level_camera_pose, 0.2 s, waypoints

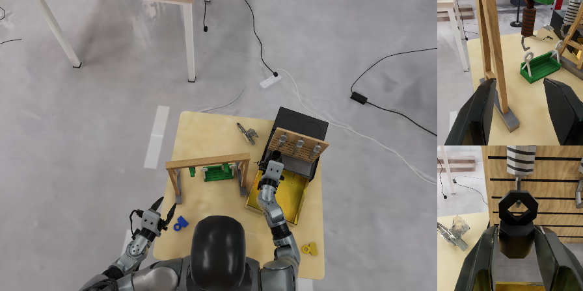R 227 935 383, 29 14 95, 95 1 -30, 28. L -146 911 207, 44 18 88, 89 -1 -45, 42. Camera 1073, 2 91 42, 100 -2 0
R557734346529514595595501470028 L463728302544518588589499455042

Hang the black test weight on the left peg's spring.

R557734347529525592595501470000
